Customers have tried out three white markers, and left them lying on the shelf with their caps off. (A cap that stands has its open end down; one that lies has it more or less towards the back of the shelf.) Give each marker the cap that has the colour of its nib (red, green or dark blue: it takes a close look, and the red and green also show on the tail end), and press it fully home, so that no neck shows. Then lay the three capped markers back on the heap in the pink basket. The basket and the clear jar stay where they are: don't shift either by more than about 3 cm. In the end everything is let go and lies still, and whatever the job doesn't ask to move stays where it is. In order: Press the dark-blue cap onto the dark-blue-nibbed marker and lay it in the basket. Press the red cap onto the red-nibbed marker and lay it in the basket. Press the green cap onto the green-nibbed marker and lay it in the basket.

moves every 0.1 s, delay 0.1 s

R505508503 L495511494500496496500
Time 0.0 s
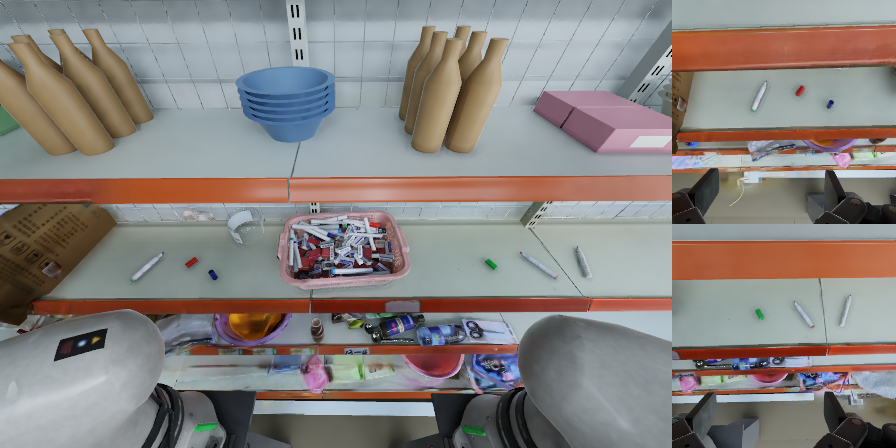C545 R631557291505588548600497496089e554549180 L371560297500588547600502496089e446544182

R510515506499501501500 L490523488501492491500
R516523509e491479508 L485534482501488487500
R521528512e490472510 L481541479500485485500e526481515
R521527510499502500500 L482538482500486486500e524476516
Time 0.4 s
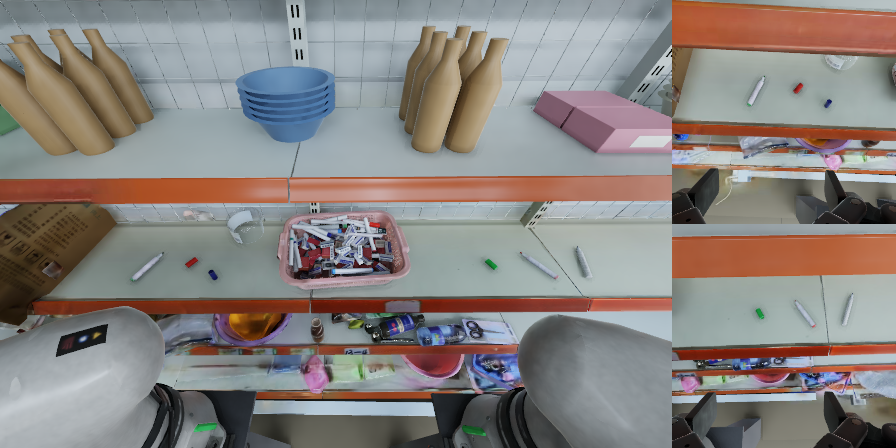C545 R632560293503588548600498496089e555547180 L369566294505587549600493501089e449543183

R523530507498502500500 L481540484499485486500
R524530506498503500500 L481543484498485485500
R522527505e495473510 L483539487498488486500
R523528506e499473510 L484541488497487485500
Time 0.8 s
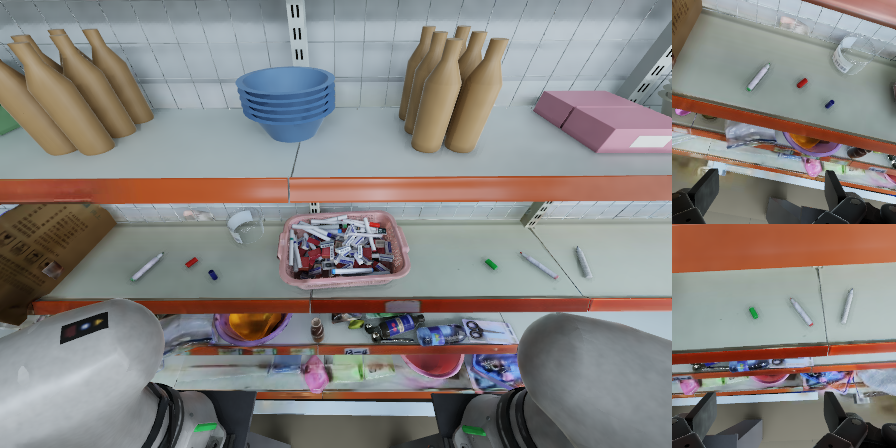C545 R636568296502589546600500494089e554540182 L365576289511585551596478515089e454538187

R524530507499501499500 L484544489496486484500
R522527505 L486538490496487486500
R522529506499501500500 L487542491495487484500
R523530507500502500500 L487544492494486483500
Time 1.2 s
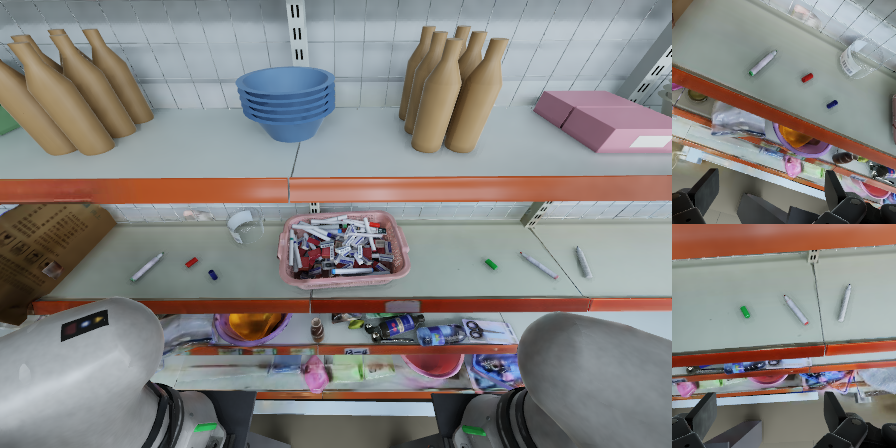C545 R641576299502589546600501492089e556533184 L362588287518583552590464526089e452531189

R521525506 L488538493494488485500
R521527508500501500500 L489541496493488484500
R522528511 L489544499492488483500e453468506
R519524510e527483504 L490537499493490485500e456474504
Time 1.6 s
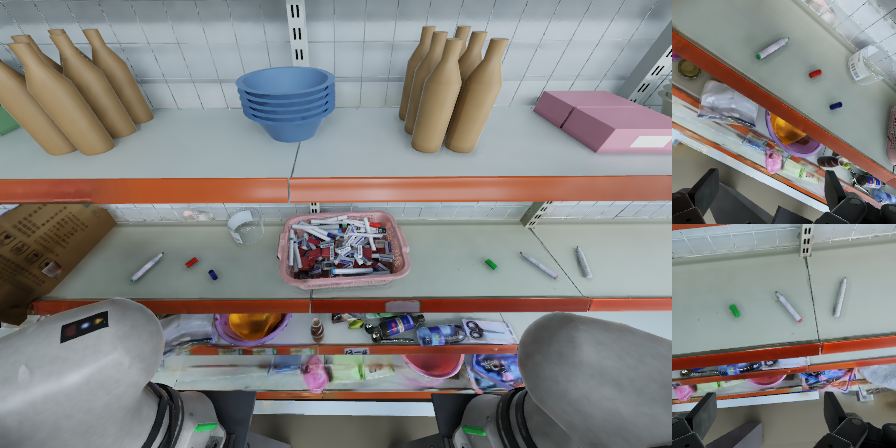C545 R646583300502589545599503490089e559527185 L361599286525581553579452537089e447523191

R519527511499500500491e532482505 L492540503492490484491
R520528512500500501491 L493541506491490483491
R520523511500501501494 L494537506491491485494
R521524510500502501495 L497538511490492484495
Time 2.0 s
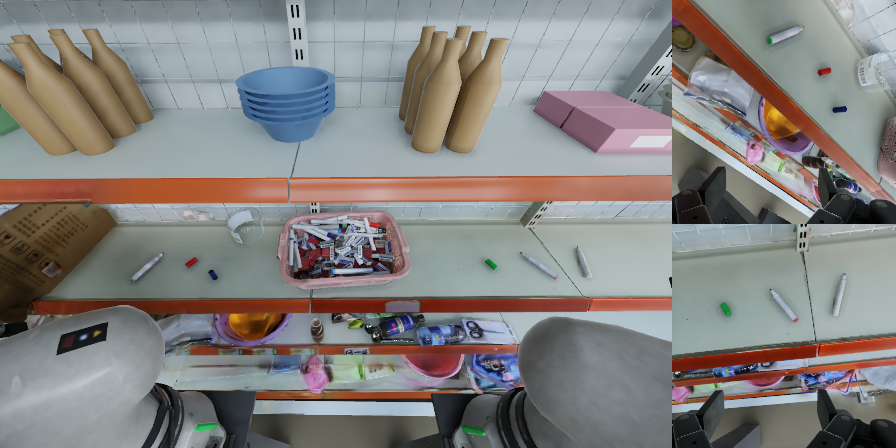C545 R650591304501589545599504490079e566522187 L361610288532579552567442546080e435517192

R523524510500503501494 L500538515489492484494
R523523509500503501500 L501536517490492484500
R523524509500503501493 L504536521489493484493
R523524509500503501494 L506535524488493484494
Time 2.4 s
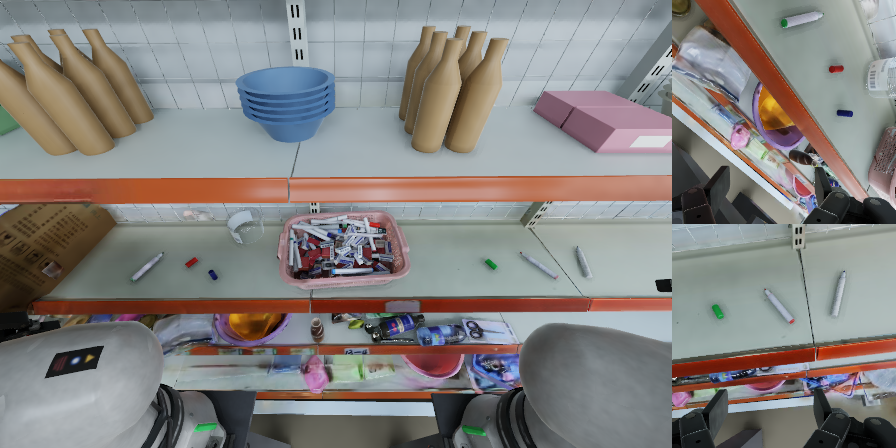C545 R654598306500589546599506489073e574517189 L363621293541577549554436555074e419512196

R524524509500503501500 L507534527488494484500
R523525509500504501494 L510533529487493484494
R524526510501504502493e540492512 L511531531487493484493
R523526509501504502500e539495511 L512529530488493485500e439504529
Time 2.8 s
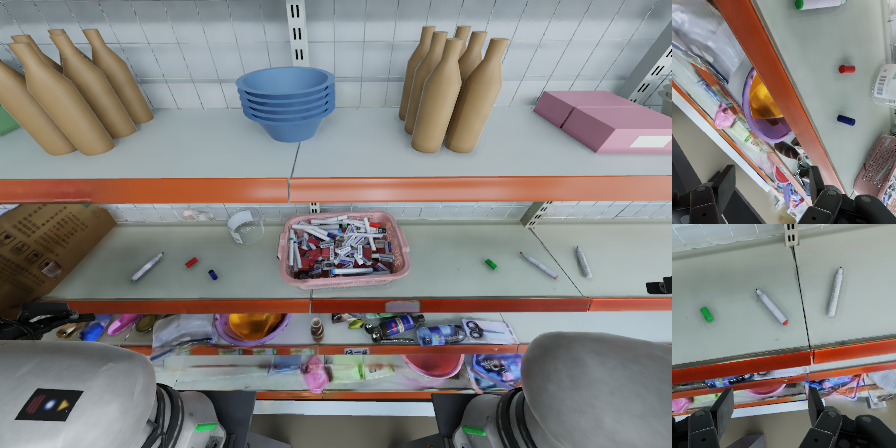C545 R658605309498588547599509487063e583513193 L368631301550574545539434564064e400509202

R521526511503504503494 L514526531488492485494e445508527
R520526512505505503494 L516523533488490485494
R518524512506505503500 L516519532489490486500
R519524515505506501494 L519516534489489486494
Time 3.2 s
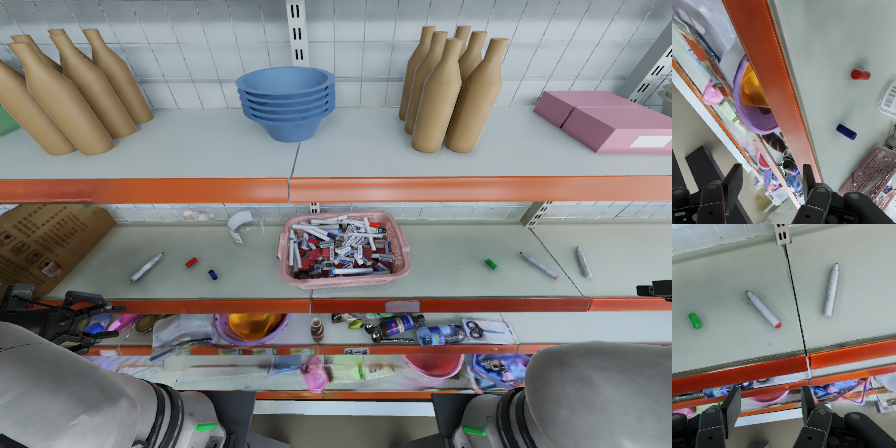C545 R662613312496586550598513484055e593512195 L374639310558571540525437574055e385511210

R520523517505506500494 L521514537489488486494
R519521518504505499500e536503512 L521511536490488487500
R520521520503506498500 L524508538490488487500
R522520522503506496500 L527505540490487486500
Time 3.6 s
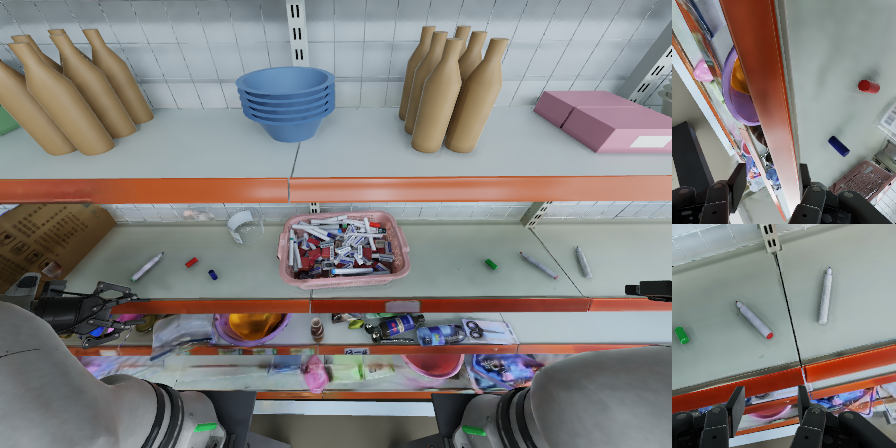C545 R665620317498583555597516480048e603513198 L381643318563568538510444582049e375513217

R521518521503506496500 L527503537491487487500
R521518521502506495500 L531500538490486488500
R523518521501506494500 L533498537490485488500
R522517520500506494500 L532497535490486489500
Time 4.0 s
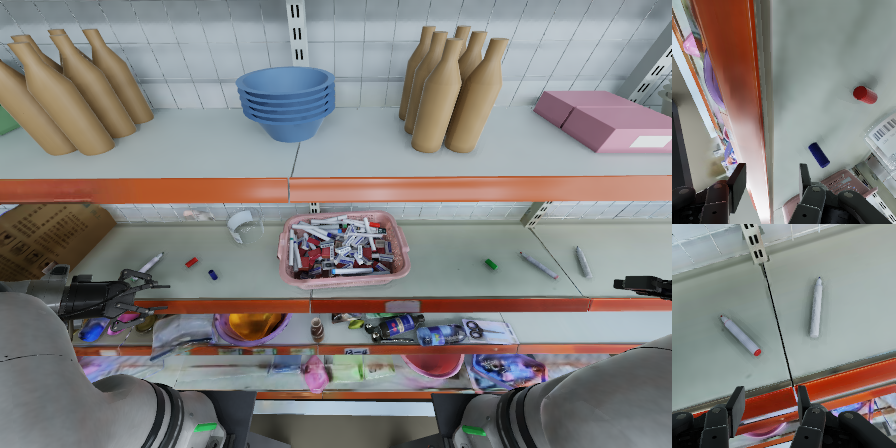C545 R669625324503581559596514476048e613512205 L389644328566564539494453588049e368515224

R523517521500506494500 L534494534490486490500
R523516521499506493500 L535491535489485491500
R523514520499505493500 L534489534489486491500
R523514521499505492500 L535488534489485491500
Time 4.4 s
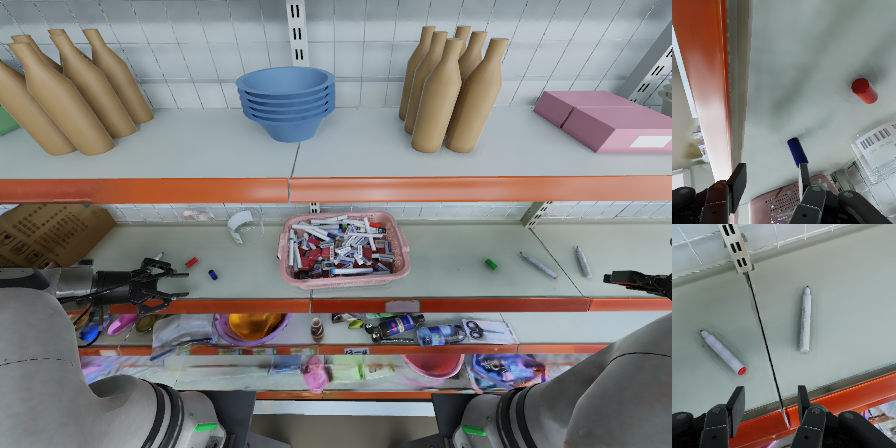C545 R673630330509579560595511471048e623509217 L399642337566563541478464591049e364516229

R525513522499505492500 L536487535488485491500
R524512521499505493500 L534488533489486492500
R524511521499506494500 L534488532489486492500
R523509521500506494500 L531489530490486492500
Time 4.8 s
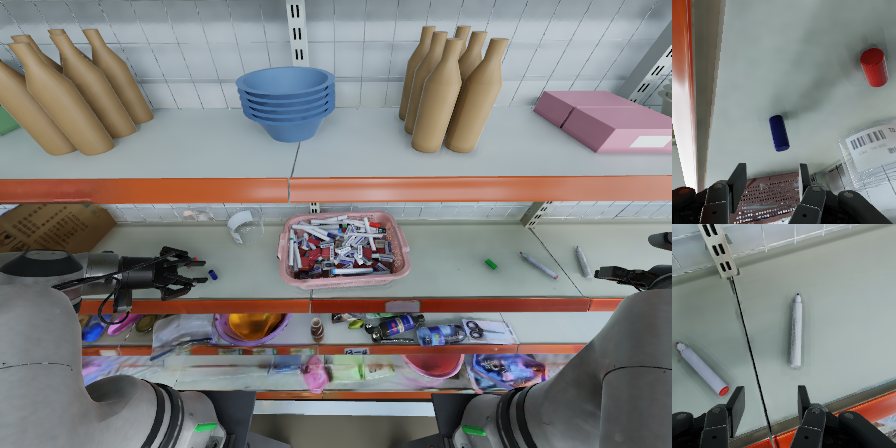C545 R677635337515579560594506468048e630507234 L409639345566563542464477590049e362515236

R522508518500505495500 L528489528491487493500
R519506515500504495500 L524490524493489493500
R518506513500503496500 L519492520494490494500
R517506511501503496500 L514495517495491494500
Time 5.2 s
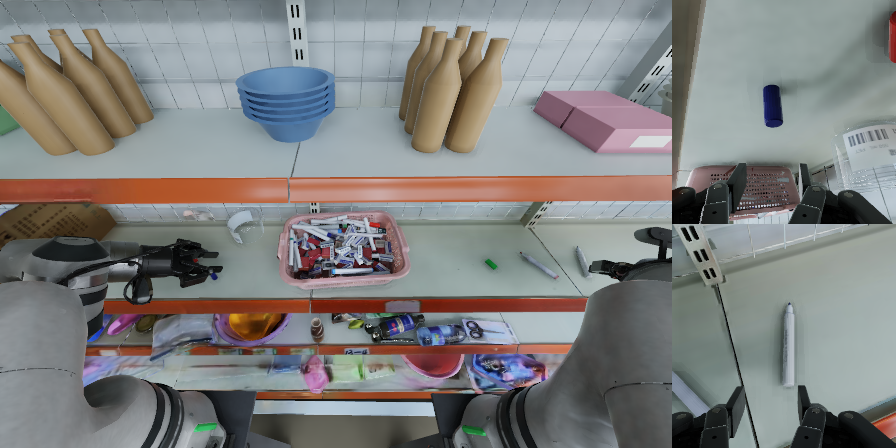C545 R680638343520578559593503464048e634506247 L417637351564563543453488587049e359516242

R515505511501502497500 L511496515496492495500
R514505510501501497500 L510496513496493495500
R513505510501501497500 L509496513497493496500
R513506510501501497500 L509496512497494496500
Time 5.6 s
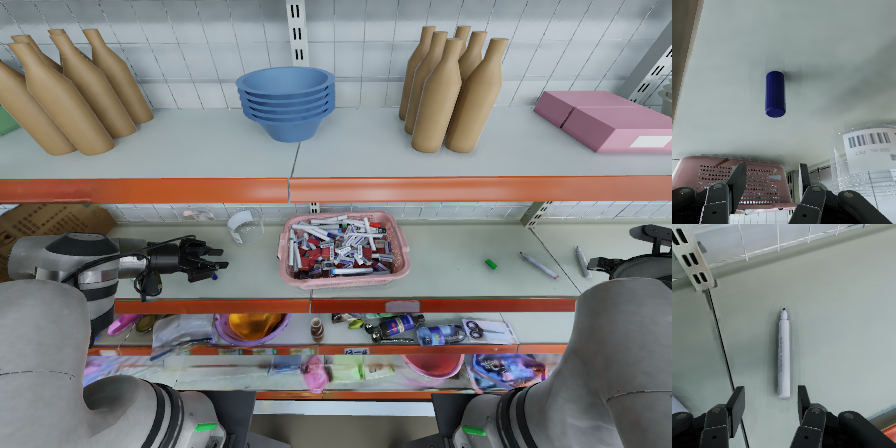C545 R683640346523578558592502462048e635507253 L420637353564563544447494585049e358517245

R512507510501500497500 L509496512497494497500
R511507510 L509496512497495497500
R510506508 L507496510498496497500
R509505506 L506497509499497498500
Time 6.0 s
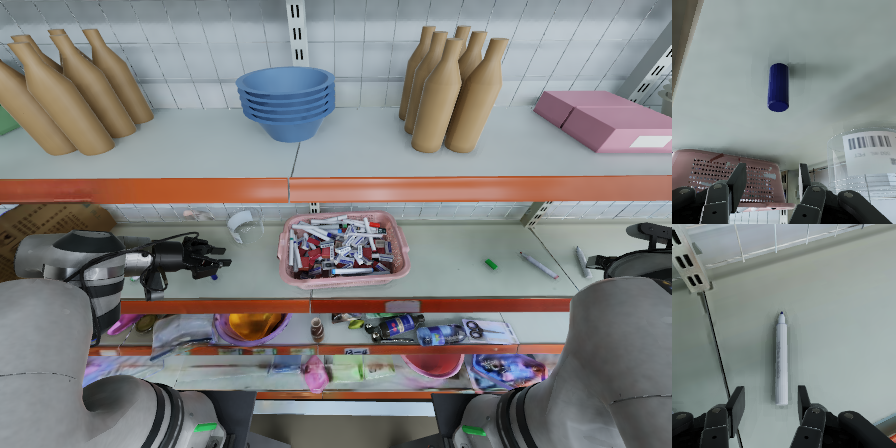C545 R684640347524578557592501461048e636507255 L421637355564563545443499582049e357518246

R508505504 L503497508
R508504504 L503497508
R508504504 L503497507
R508503504 L503497507
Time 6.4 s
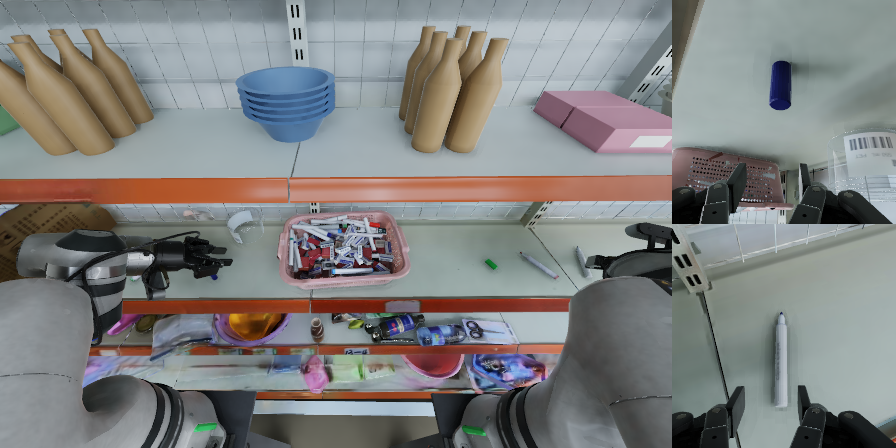C545 R684641348524578557592500461048e636508256 L422637355563563545443499582049e357518247

R506503504 L503497507
R504503503 L502497505
R502502502 L501498503
L499499502
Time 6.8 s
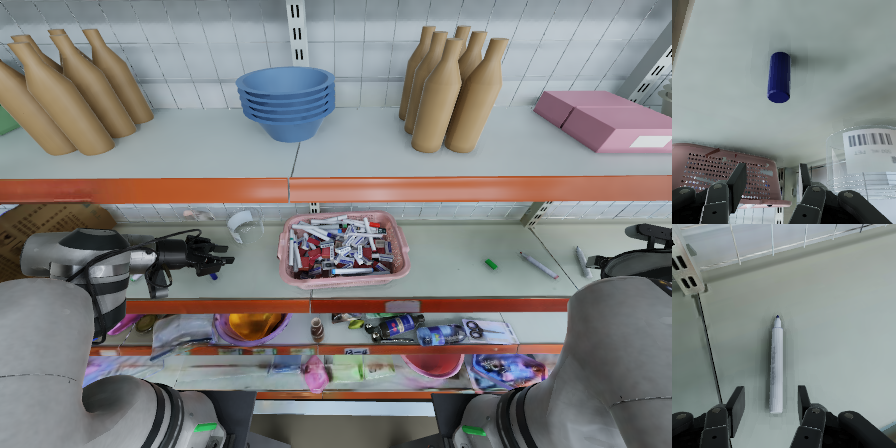C545 R686642349525577559592500462048e638509256 L423636356563562546441500581049e356519247

hold
hold
R500498499
R500498499
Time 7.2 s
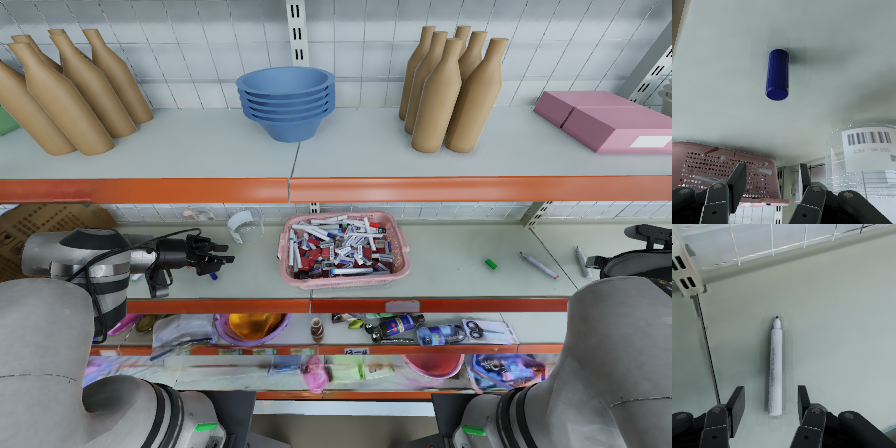C545 R686642349525577559592500462048e638510256 L423636357563562546441500581049e356519247

R500498499
R499498499
R499499499
R499499499
R499499499
R504504510501501499500 L489505493
R509508521502501499500 L478510486
R509509521 L478510486
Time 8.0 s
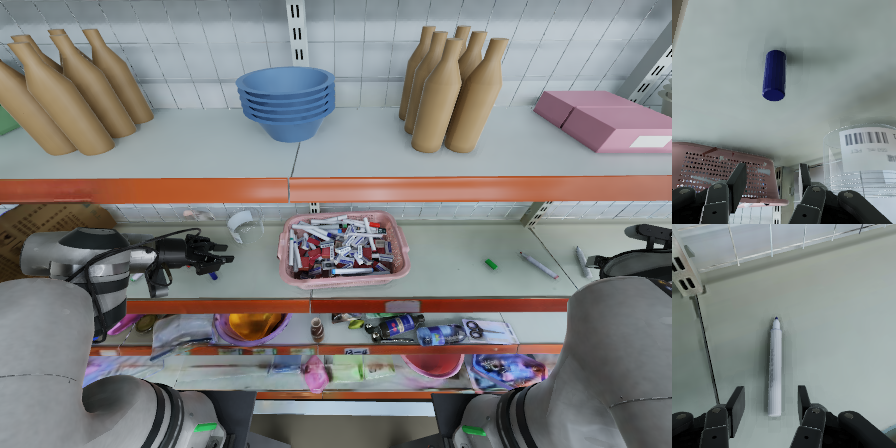C545 R687642350525577559592499461048e639510257 L422636357563562547441500580049e356519247

R510514526503500499500 L477515482
R511518524503500499500 L479517480501503501500
R512520521503500499500e521529506 L482519480501504502500
R511520520503500499500e521529504 L484518481501504502500
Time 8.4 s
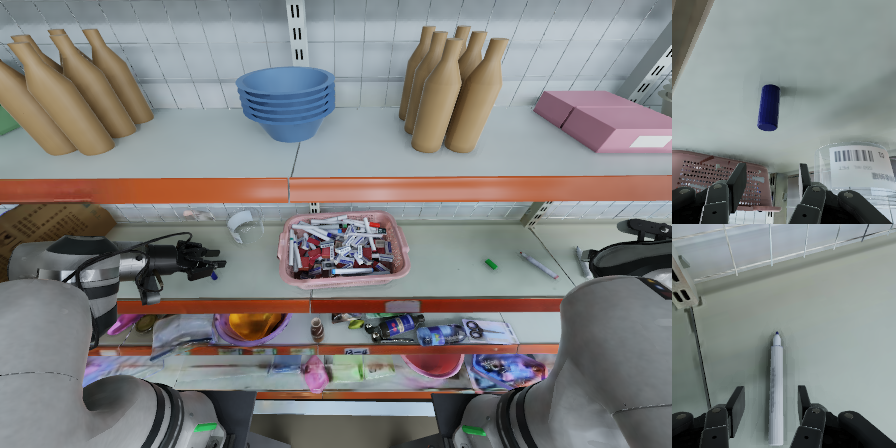C545 R689644356526576560592499461048e641513262 L416640354563562548439501579049e356520244

R510518518503500500500 L486515483501504502500
R507512515503499500500 L490511486501504502500
R506511513 L492510488502504501500
R505510512 L493510488502504501500
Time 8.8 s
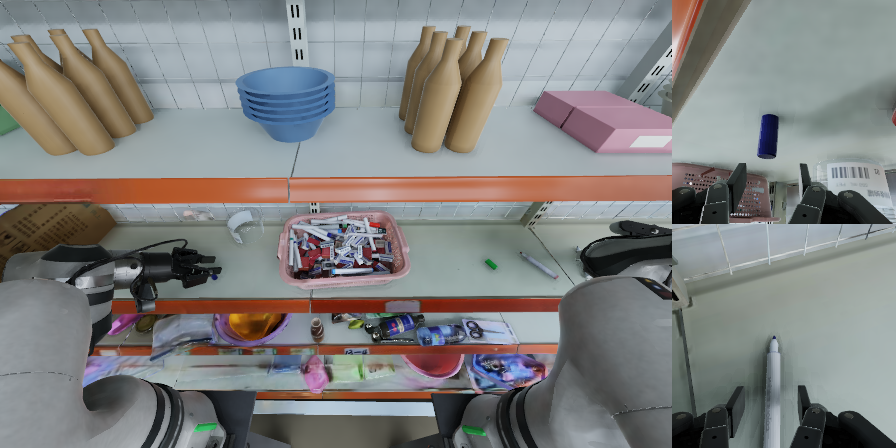C545 R691648359527575560592499461048e644518263 L412643352562562548439501579049e356521243

R504510512 L494511488502504501500e501499499
R504510512 L494511489502504501500e500500500
R504511511 L495511491501504501500
R504510509 L496509492501503501500
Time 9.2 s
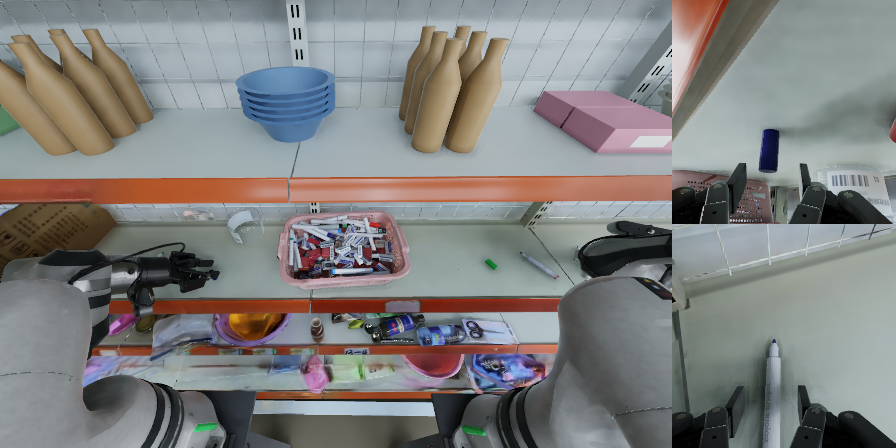C545 R691649361526575561592499461048e646520264 L410646350563562547439501579049e356521243

R504509507 L498507494501503501500
R504507505e507512499 L499505494501503501500
R504506504e506511498 L500504495501503501500
R503504504 L500504495501503501500
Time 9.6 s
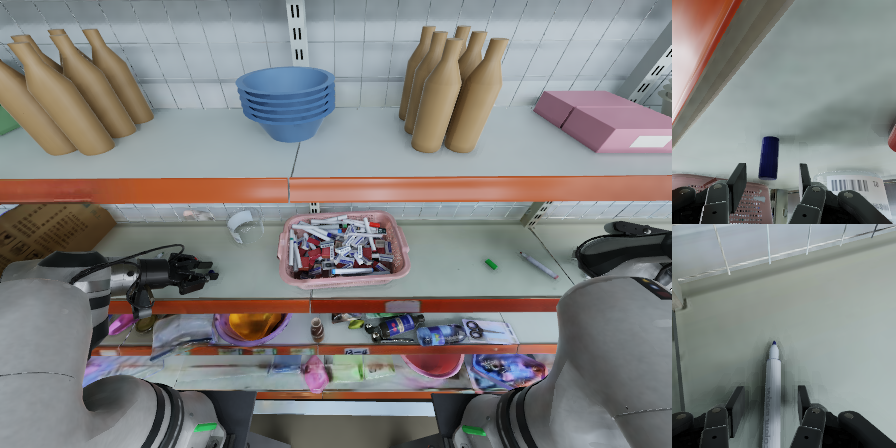C545 R692651362526575561592499461048e646522264 L410647350562562547439501579049e355521243

R501503505 L500504495501503501500
R501502504 L499504495
R501501502 L499502496
L499501497
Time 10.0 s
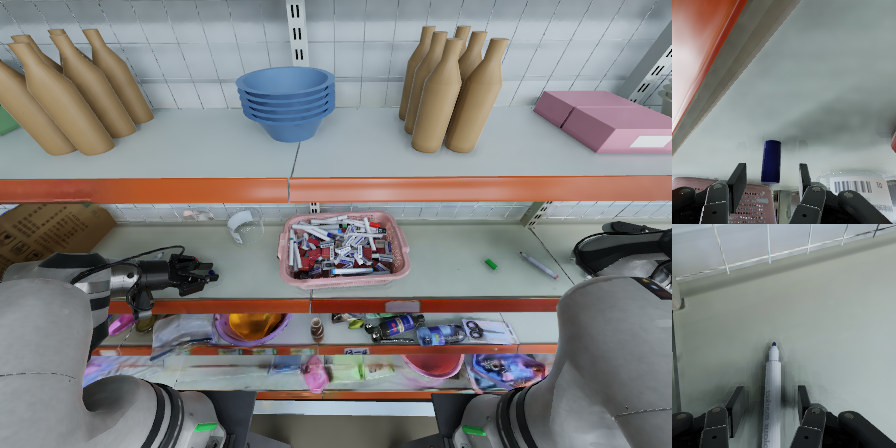C545 R692652363526575561592499462048e647523265 L410648349563562547441500580049e355522244

L500500498
hold
hold
hold
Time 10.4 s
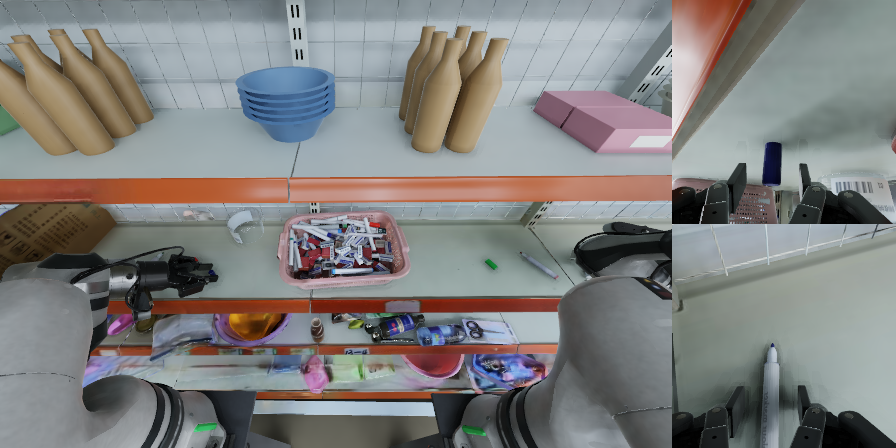C545 R693652364527574562592499461048e648524264 L410648348563562547441499581049e355521244

hold
hold
hold
hold
R499501499500500500460 L501500500500500499460
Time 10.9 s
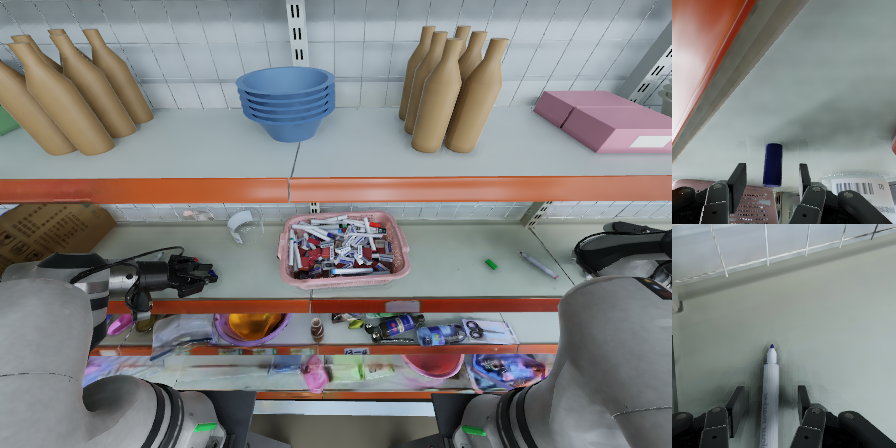C545 R693652364527574562592499461048e648524264 L410648348563562546441499581049e356521244

R499501499500500500460 L501500500500500499460
R499501499500500500460 L500500500500500500460
R499501499500500500465 L500500500500500500465
R499500499500500500474 L499500500500500500474
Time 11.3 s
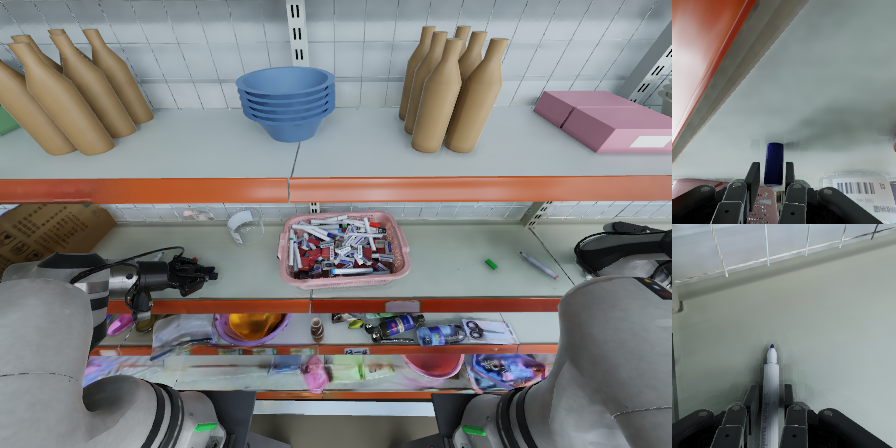C545 R693652364527574562592499461021e648524264 L410648348563562546442500581021e356521244

R499501499500500500484 L499500500500500500484
R499501499500500500487 L499500500500500500485
R499501499500500500487 L499500500500500500485
R499501499500500500487
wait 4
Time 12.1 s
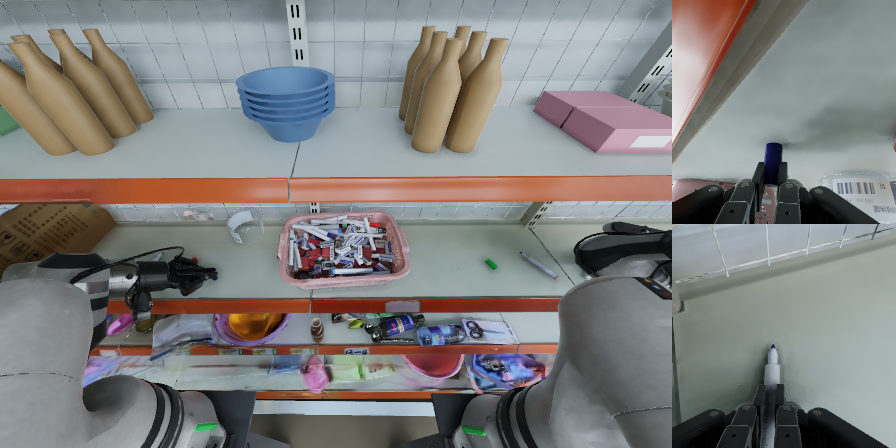C545 R692652364527574562592499461013e648524263 L410648348563562546442500581016e356521244

R489491493500497501490 L505488500502502499490
R477481487500493502490 L511476499504504498490
R464477483500488503490 L515470496507507497490
R456476479499484504490 L516469492509508497490
R453478476498482504490 L517472487510509497490
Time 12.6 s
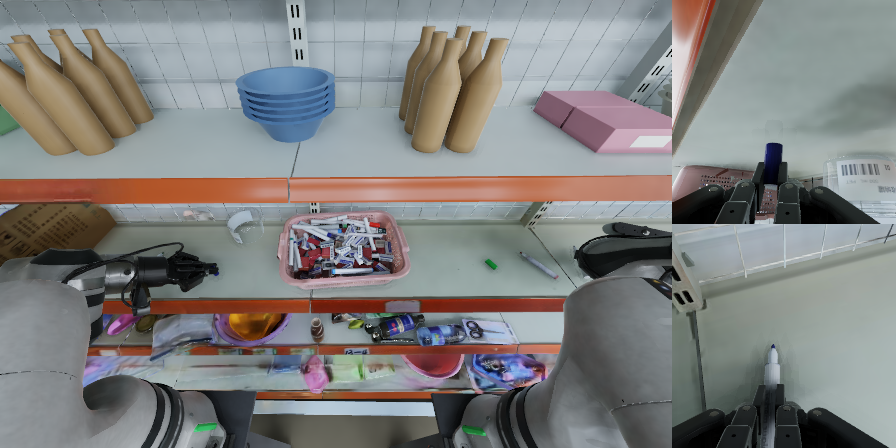C545 R688650363523573565594501465013e648524259 L412643349567559545444499583016e357520242

R464485481497486502490 L513481488508507499490
R462489482497485502490 L514482488509508498490
R457492484497483503490 L516483488510509498490
R453492485497481504490 L517481488510510498490
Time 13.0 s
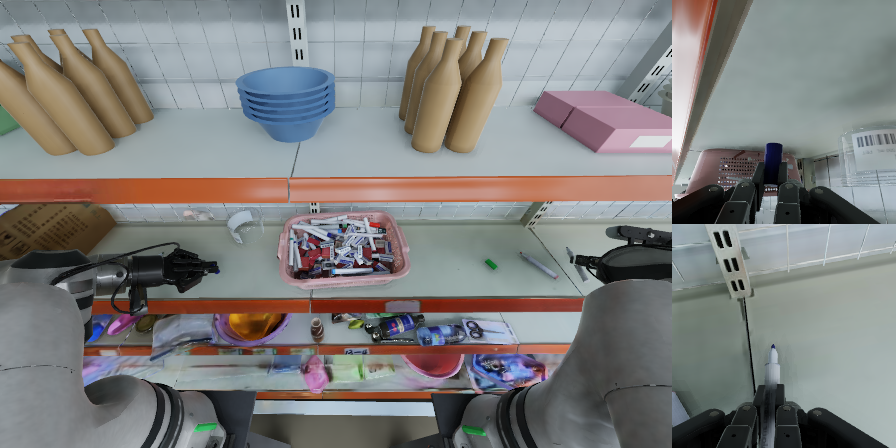C545 R675645357510573567598504481013e645521244 L416637346573553544452494587016e360518236

R451493483498480504490 L517480488512511497490e505503482
R451495482499480504490 L517479489513511497490
R452497484500481505490 L516481489512511497490
R451497486501481505490 L516482489512511497490
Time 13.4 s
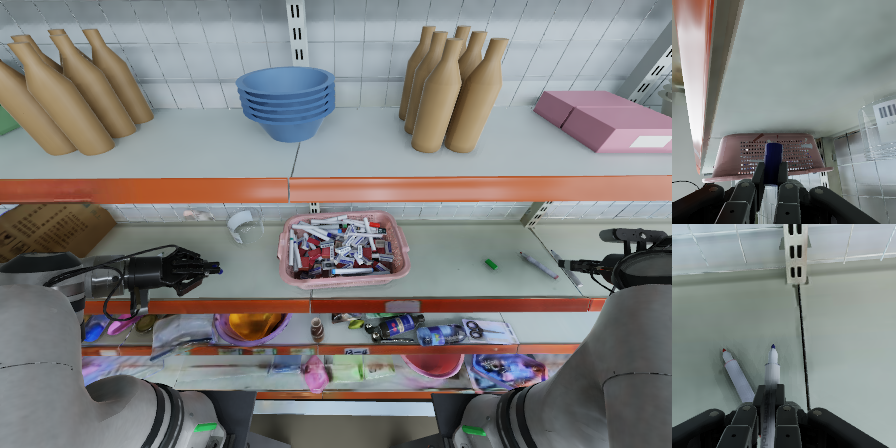C545 R662643352495575566600507499013e641521232 L420632342579546540461488591016e361518233

R450497487501480506490 L516482490513511496490
R452498488501481505490 L514482491513510496490
R451498487501480505490 L513482493514510496490
R450498486501480505490 L513481493514510495490
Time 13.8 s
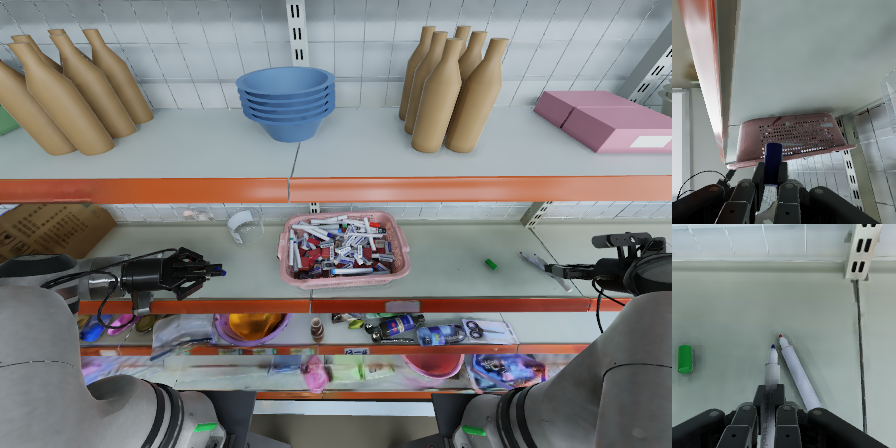C545 R649642348480575563598512517013e639525220 L425628338585540534471481594016e362518231

R451498486501481506490 L513482495514510495490
R450497486501481506490 L513482495514509494490
R449497486502480506490 L514483495514509494490
R449497486502481505490 L514483495514509494490
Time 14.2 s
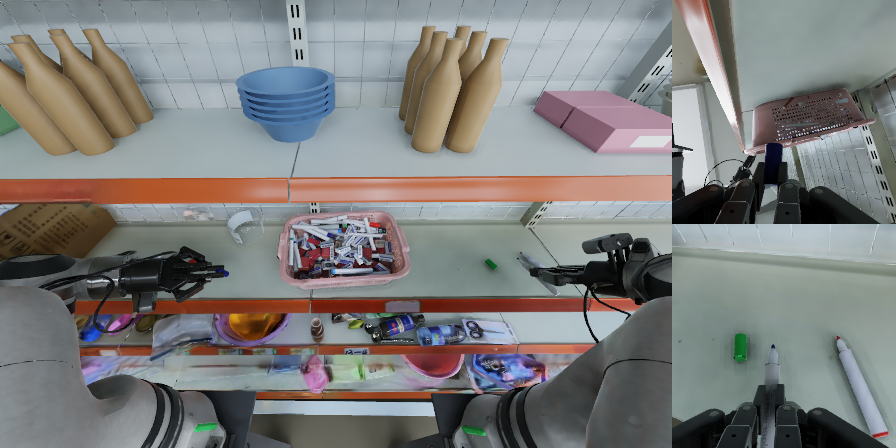C545 R635642344465573559592515535013e636529213 L429625334590534528481473594016e361519229

R448497485502481505490 L514483495515510494490
R446497485502481506490 L514484495515510494490
R446497484502481506490 L514484495514510494490
R446496484502481506490 L515485495514510494490
